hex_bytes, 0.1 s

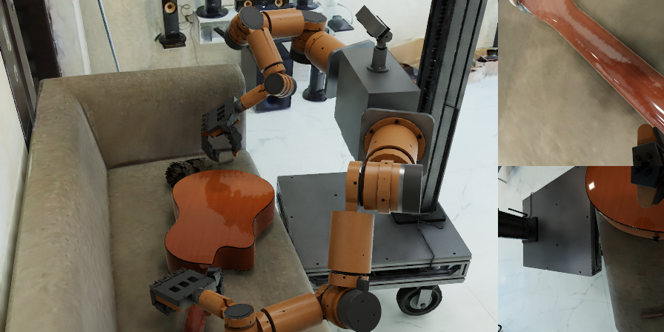R -74 1091 1682, 46 88 -14, 65 -44 -62, 75, tips -94 -68 154, -120 -146 155, -97 -166 152, -37 -90 42, -19 -109 34. L -157 1235 1070, 24 97 -4, -96 24 14, 94, tips -95 64 157, -135 163 150, -110 183 148, -38 90 38, -18 109 35. Camera 1279, 0 56 83, 100 0 0

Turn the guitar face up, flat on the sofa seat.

7CC8C389D82187E76C8088008008008008008008008008008008008008008008007CC8058287808017F161A800800800800800800800800800800800800800800800
